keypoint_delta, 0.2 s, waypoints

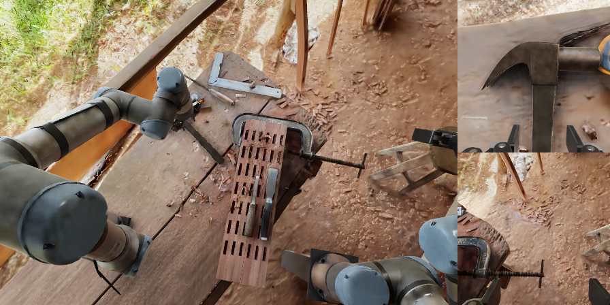R 480 599 214, 8 89 45, 98 1 -19, 87. L -156 953 396, 0 100 0, 73 0 68, 51. Camera 1013, 0 96 28, 100 0 0

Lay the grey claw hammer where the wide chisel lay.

R500500500496500501504500499 L500514501503499503497499497
